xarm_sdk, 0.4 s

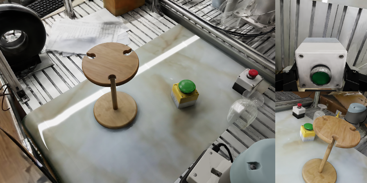R 110 235 94, -1 -1 -100, 15 -99 0, 70. Camera 154 404 718, 44 -41 -80, -66 -75 2
arm.set_servo_cartesian([109.9, 235.1, 93.7, 179.7, 0.4, 8.8])
arm.set_gripper_position(687)

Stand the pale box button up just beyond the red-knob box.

arm.set_servo_cartesian([110.4, 235.8, 97.9, 179.9, 0.1, 8.9])
arm.set_gripper_position(300)
